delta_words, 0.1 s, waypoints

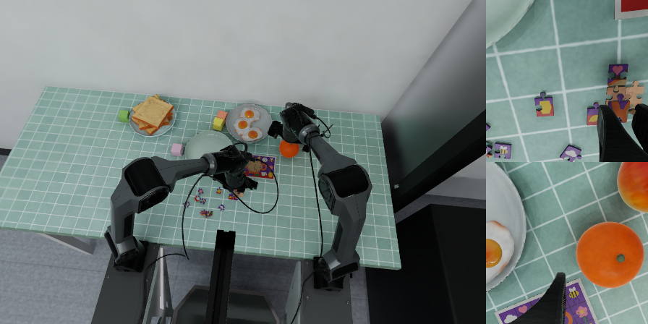R 180 878 543, 12 97 22, 88 0 -48, 99. L -9 941 389, 0 100 1, 97 0 -23, 20. Camera 979, 2 89 46, 100 -2 0

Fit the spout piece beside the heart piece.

R right 1 cw 1 open 1 L left 1 down 8 away 1 tipaway 0 close 2
